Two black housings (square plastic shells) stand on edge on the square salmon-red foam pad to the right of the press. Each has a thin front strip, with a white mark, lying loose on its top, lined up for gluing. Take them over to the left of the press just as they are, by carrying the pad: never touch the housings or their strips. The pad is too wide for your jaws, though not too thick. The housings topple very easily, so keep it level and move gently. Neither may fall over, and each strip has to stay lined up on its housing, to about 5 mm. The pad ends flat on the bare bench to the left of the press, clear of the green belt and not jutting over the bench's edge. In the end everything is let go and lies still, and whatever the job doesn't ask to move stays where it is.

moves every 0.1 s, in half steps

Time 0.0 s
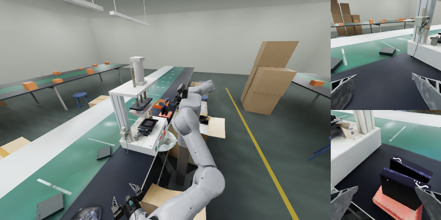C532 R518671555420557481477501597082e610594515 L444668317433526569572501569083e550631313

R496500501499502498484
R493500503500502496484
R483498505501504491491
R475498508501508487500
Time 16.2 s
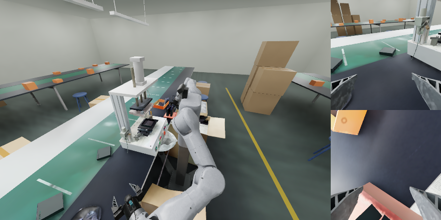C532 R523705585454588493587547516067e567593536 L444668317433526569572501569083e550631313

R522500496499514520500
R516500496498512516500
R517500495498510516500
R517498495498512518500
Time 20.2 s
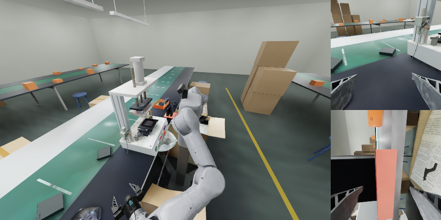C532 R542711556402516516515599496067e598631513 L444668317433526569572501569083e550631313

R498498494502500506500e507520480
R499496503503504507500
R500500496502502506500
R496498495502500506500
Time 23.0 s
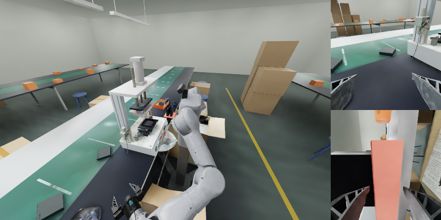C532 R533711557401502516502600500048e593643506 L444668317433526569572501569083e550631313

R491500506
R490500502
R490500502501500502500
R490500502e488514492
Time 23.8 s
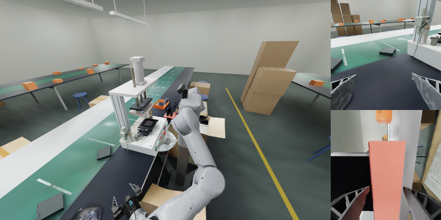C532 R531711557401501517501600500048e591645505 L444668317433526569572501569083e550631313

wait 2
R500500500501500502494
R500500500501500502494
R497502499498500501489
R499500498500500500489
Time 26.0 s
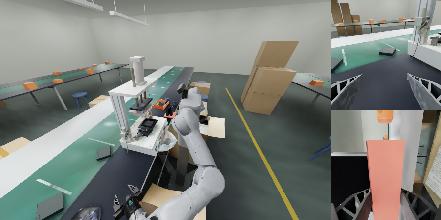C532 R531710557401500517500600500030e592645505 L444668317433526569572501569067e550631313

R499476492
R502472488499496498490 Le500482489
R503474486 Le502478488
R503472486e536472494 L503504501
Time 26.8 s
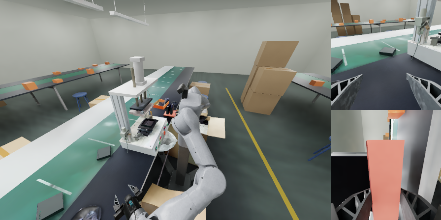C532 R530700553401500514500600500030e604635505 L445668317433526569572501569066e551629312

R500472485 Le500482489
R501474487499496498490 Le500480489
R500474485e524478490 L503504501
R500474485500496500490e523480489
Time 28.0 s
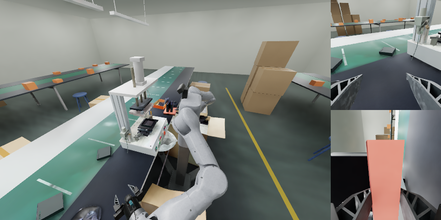C532 R529685545400500506500600501030e613621504 L445668317433527569572501569066e550625310

R501482487
R500484485497498499490
R501482480497496499490
R500478478500494500490 L501498502
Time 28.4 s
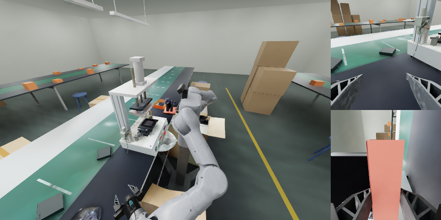C532 R529682542400500503500600500030e616617503 L445668317433526569572501569066e551625310

R500478478 L501498502502500499500
R498476479500494500490
R498478479497494499490 L503500501e500488496
R498478479499494498490 L501500504502500499500e502486495
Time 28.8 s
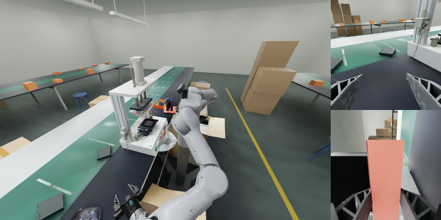C532 R528677538400500499500600500030e617613503 L445668318433526569572500570066e551624309

R498482484 L503502503
R499486481500496500490 L503500503503498497500
R497486477498494501490 L504498505505498496500
R497482475500492500490 L505496507506498498500
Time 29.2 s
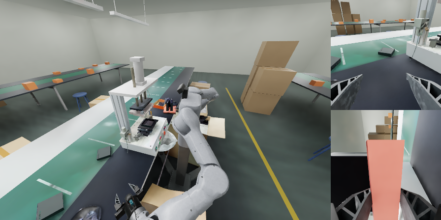C532 R527674535400500496500600500030e618610503 L445668319433526570572498570066e551623309

R497480475500492500490 L507498506506496498500
R496480474500494500490 L507498506507496497500
R496482474498494501490 L507498508507498497500
R499482475499494498490 L507498508505498496500
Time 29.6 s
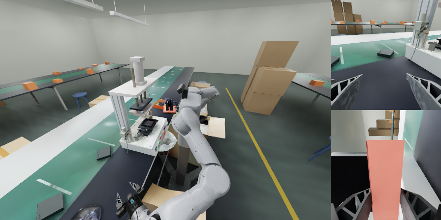C532 R526670530400500491500600500030e619607503 L446668320432525569570494571066e553623310

R500488483 L505500507
R498492479500496500490 L505498507506496498500
R497492475498494501490 L507496508509496496500
R495488472498492501490 L510498509510496494500
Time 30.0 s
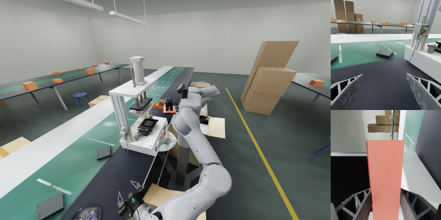C532 R525668526401500487500600500030e620604502 L448668322432524569569489572066e555623310

R495488472500492500490 L511498511509496494500
R494488470500492500490 L511498511509496494500
R493488471500494500490 L511498511509496494500
R493488473499494498490 L509496512509496494500
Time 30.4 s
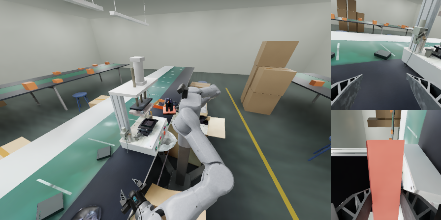C532 R524665520402500482500600501030e620602502 L449667324431523569567482572066e557623311

R496492480 L507498508507498497500
R497494477498496501490 L507498506507498497500
R496496474500494500490 L507498508509496494500
R494496470500494500490 L509498512509496494500
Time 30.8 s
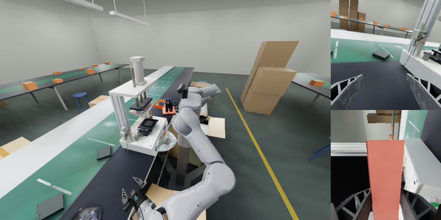C532 R522664515402500478500600501030e620601502 L451667326431521569565476572066e559622312

R493496471500494500490 L511498511509496494500
R492494469498494501490 L511498511509496494500
R494496468497492499490 L511498511509496494500
R494496468499492498490 L511498511509496496500
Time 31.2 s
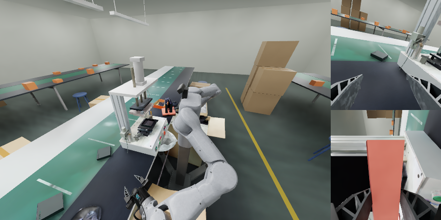C532 R521663510404500473500600500030e620600502 L453666328430520569563470572066e562622313

R494496474 L508498510507496497500
R492496475500496500490 L508498510509496494500
R493498471500494500490 L508498510509496494500
R494498468 L511498511509496494500
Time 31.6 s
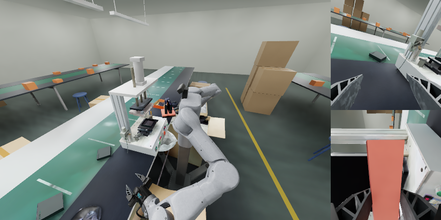C532 R519662505405500470500600501030e620600502 L454666330429519568560464572066e564622315

R491500467497494499490 L511498511509496494500
R491500467497494499490 L511498511509496494500
R491500467498494501490 L511500511510496494500
R491498467498494501490 L511500511510496494500
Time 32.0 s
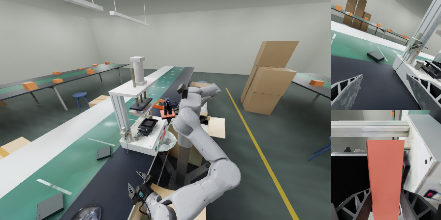C532 R517662499406500466500600500030e620600503 L456666333429517568557458571066e566622316

R493498473 L508500510507498495500
R491498473500496500490 L508498510507498495500
R492500469500494500490 L508498510509496494500
R491498467500494500490 L511498511509496494500
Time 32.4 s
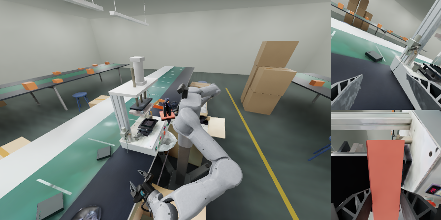C532 R516662494407500463500600501030e619600503 L457665335428516568554453569066e568621317

R489498468498494501490 L511498511509496494500
R489498468 L511498511510496494500e515508516
R489500468499494498490 L511498511510496494500e516510517
R491498467499494498490 L508496510509496496500
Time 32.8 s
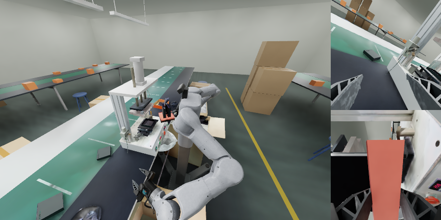C532 R513662488408501460500600501030e619601504 L460665337427515567551446567066e571622320

R492498469 L506496509507496497500
R492500469498496501490 L506498510507496497500
R492498469498494501490 L509498512509496494500
R489498468498494501490 L511498511509496494500
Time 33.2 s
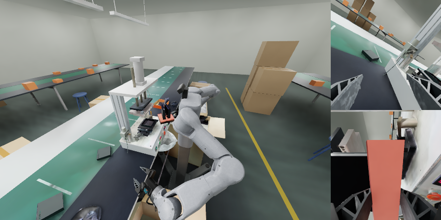C532 R512662483410501457500600500030e618602504 L461665339426514566548442566066e573622321

R489498468500494500490 L510498509509496494500
R489498468500494500490 L510498509510496494500e516508519
R491498467498494501490 L511498511509496494500e515510522
R491498467 L506496510509496496500
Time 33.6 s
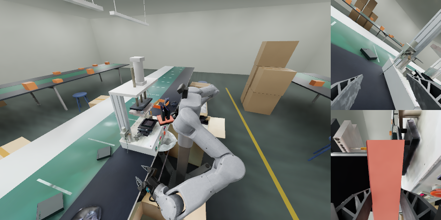C532 R510662477411501454500600500030e617603506 L463665342426513565544436563066e576623324

R490498470498496501490 L506496509507496495500
R490496470498494501490 L508498510509496494500
R489498468 L511498511509496494500
R489498468500494500490 L511498511509496494500
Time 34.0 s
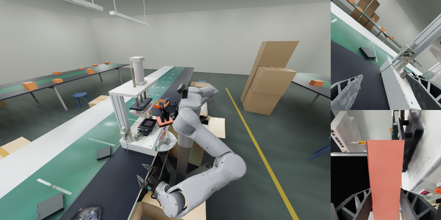C532 R508662472413501451500600500030e616605507 L464664344425512564540431560066e578623326

R489496468 L509498512509496494500e514508520
R489496468498494501490 L509498512509496494500e513512523
R490496465 L507496508509496496500
R489498468500494500490 L507496508509496496500
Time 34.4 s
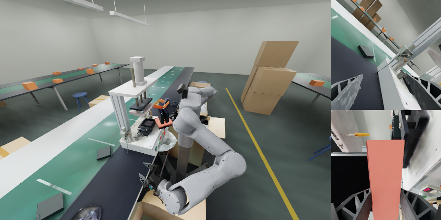C532 R506662467414501449501600500030e615607508 L466664346424512564537427558066e580624329

R491496471 L508496510509496494500
R489496472499496503490 L509498512509496494500
R487496468498496501490 L509498512509496494500
R487496468 L511498511509496494500e513508523
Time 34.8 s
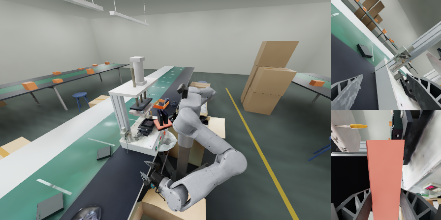C532 R503663461416501446501600501030e614610509 L468663348423511563532422554066e583624332

R487494468498496501490 L510498509509496494500e512510525
R487496468498494501490 L507496508509496496500
R487496468 L506496510509496496500
R487496468501496502490 L509496512509496494500
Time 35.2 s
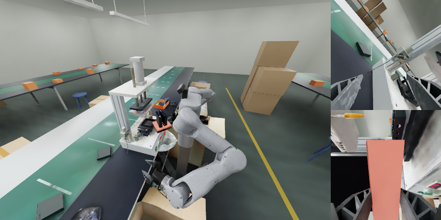C532 R501663456417501444501600501030e612613509 L469663350422510562529418550066e585625336

R489494472 L508498510509496494500
R487494473498496501490 L508498510507496495500e511506523
R486494471 L509498512507496495500e511508528
R486494469498496501490 L506496510507496497500
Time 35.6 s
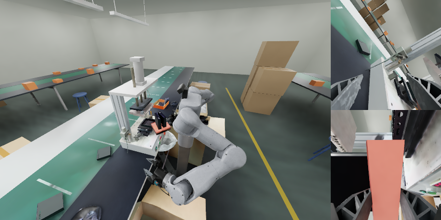C532 R499663451419501442501600501029e611617509 L471663353421510560525415547066e587625340

R486494469 L506496510509496496500
R484494470 L508498510509496496500
R484492470499498503490 L509498512509494496500
R484492470499496503490 L509498512509494494500e512504530
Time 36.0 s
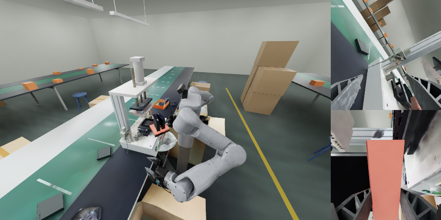C532 R496663445420501440501600501029e610622508 L472663355420509559521412542066e589625343

R487494473 L508498510507496495500
R485492474 L506498509506496498500
R484492472498498501490 L504498511508494499500
R484492472 L507498512509494496500
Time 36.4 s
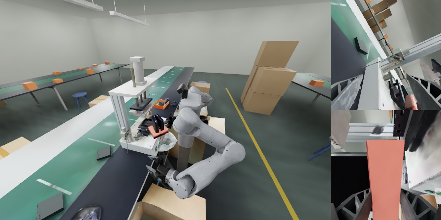C532 R493663440421502439501600501029e608627506 L473662357418508557518410539066e591625348

R484492472496498501490 L507498512507494497500
R484492470 L507498512507494497500e510506535
R482494471498498501490 L507500512507494497500e509508538
R482496471 L504498511506494500500
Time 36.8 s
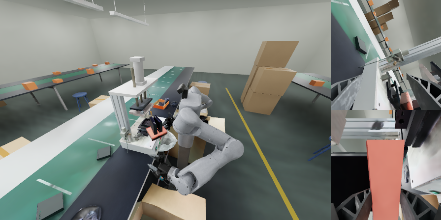C532 R490663435421501438501600501029e607632504 L475662360416507554515408535066e592625354

R486494475499498503490 L504498509506494500500
R486494475 L504498511506494498500
R483496472498498501490 L504498511506494498500
R484494470 L507498512506494500500
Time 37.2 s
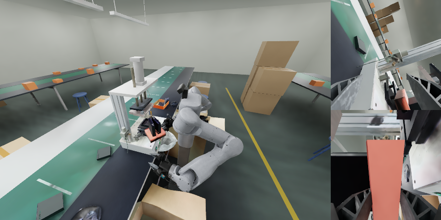C532 R487663431422501437500600501029e605637501 L476662362415506552513406532066e594625358

R484494470498496501490 L506498510508492499500e506498532
R484494470 L507498512507492497500e508496531
R483494472 L505498513506494498500
R483492472 L505500513506494500500
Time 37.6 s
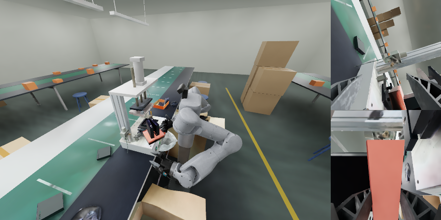C532 R484663426423501436500600501029e602642498 L477662365413504548511405529066e595624363

R485494474498498501490 L504500511506494500500
R484494472 L504500511506494498500
R484494472 L506500510506494498500
R484492470496498501490 L507500512506492500500e509480507
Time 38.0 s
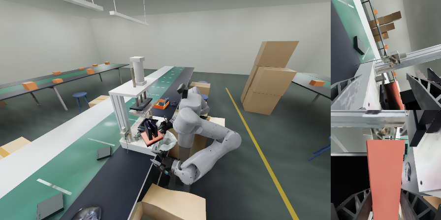C532 R481663421424501435500600501029e599647495 L478662367411503545510404525066e596622367

R482492471 L505498513506492500500e510478503
R482494471498496501490 L506500515507494497500
R484494470 L507500512507494497500
R484492470 L506500510506492498500
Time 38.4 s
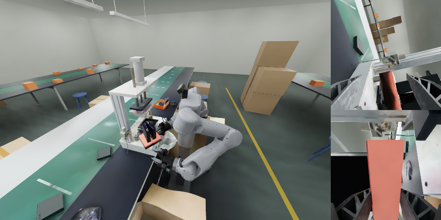C532 R477663416425501434500600501029e596651491 L479662370409502541508403522066e597619369

R487492473 L506500509504494499500
R485492474498498501490 L504498511506494498500e508478493
R484494472 L505498513508492499500e509474490
R484492470 L509500518508494499500
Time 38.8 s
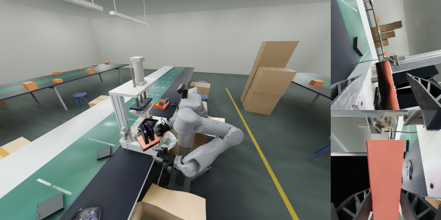C532 R474663411426501433501600501029e593655488 L480662373407501537506402518066e598616370

R484492470498498501490 L509500516507494497500
R484492470 L508500514507492497500
R484492472498496501490 L505500513507492497500e505478491
R488492475 L504500511506494500500e506478478
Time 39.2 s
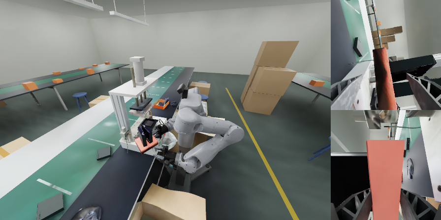C532 R472663407427502432501600501029e589657485 L480662375406501533504401514066e599613372

R489492477 L509500516506496498500
R490492476 L508500514507492497500
R489492478 L507500512507492497500e503482490
R490492480496498501490 L506502510506494498500e504484477
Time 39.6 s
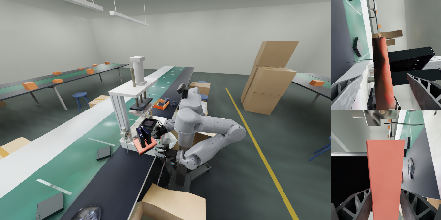C532 R469663404427501432501600501029e587659482 L482662379404500529503401510066e600610371

R493492481 L508502514506496498500
R495492483 L504500511506494498500
R495492483 L503500507506494498500e502490482
R494494485 L504500505504496499500e501490470
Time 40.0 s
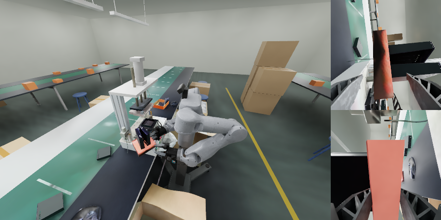C532 R468663402427501431500600501029e585661480 L482662380403500525502400507066e600608369

R495492487 L506502509504498499500
R495492487500498500490 L505502507
R497494486 L504502505504496499500e500494483
R497492486 L504502505506494498500e500492478
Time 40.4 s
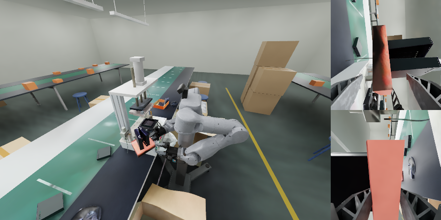C532 R467663400428501431501600501029e584661479 L483662382403499524502400506066e600607366

R497494486 L506502510506496498500
R497492486 L506502509506496498500
R497494486 L505502507504496499500
R497492486 L504502505504496499500e499494481
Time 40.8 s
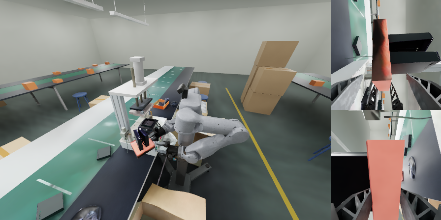C532 R466663398428501431501600501029e582662478 L484661384402499521501400502066e600606365

R497494488 L503502503e498496473
R498492490498498501490 L505504507503498497500
R498494490 L504504505503496497500
R498492490 L503502501
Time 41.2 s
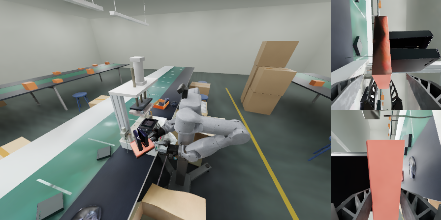C532 R465663398428501430501600501029e582662478 L484662386402500520500400501066e600606363

R501492491 Le499498487
R501492493 Le499498486
R501494493
R501494493
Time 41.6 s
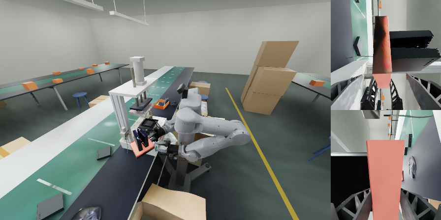C532 R465663397428501430501600501029e581662477 L484662385402500520500400501066e600605361

R501492493
R502494495
R501496497
hold
